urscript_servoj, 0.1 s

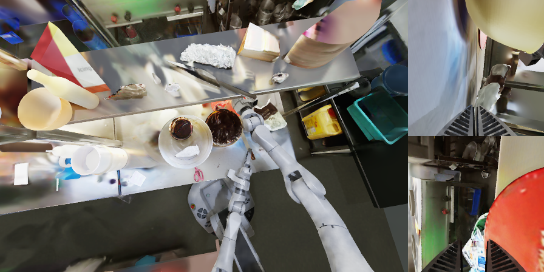R joints -21 -31 -32 -56 137 16 -16, 773 -437 65, 82 -19 -54, -53 12 -84, 33. L joints 60 -11 45 -62 -83 -1 -17, 367 -341 45, 64 -74 -18, 22 -4 97, 3. Camera 483 -86 920, 12 -6 -99, -50 -87 -1
servoj([-0.3696, -0.5496, -0.5525, -0.9743, 2.3906, 0.2822, -0.2746]) # right
rq_move(185) # right
servoj([1.0549, -0.1845, 0.7938, -1.0769, -1.4437, -0.0143, -0.2977]) # left
rq_move(249) # left

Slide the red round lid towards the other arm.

servoj([-0.3374, -0.5245, -0.5641, -0.9059, 2.3908, 0.2548, -0.2493]) # right
rq_move(180) # right
servoj([1.0494, -0.1879, 0.7917, -1.0669, -1.4458, -0.0142, -0.2962]) # left
rq_move(255) # left
